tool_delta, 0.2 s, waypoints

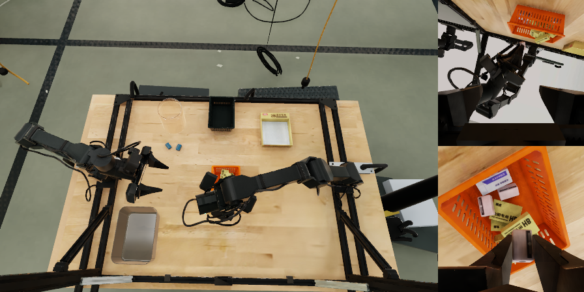R 29 902 226, -7 94 34, -88 -22 41, 16. L -181 819 242, 96 20 -17, 11 25 96, 80. Camera 1009, 0 92 40, 100 0 0

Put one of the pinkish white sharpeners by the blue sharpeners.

R498501495499501501484 L497499499499501500500
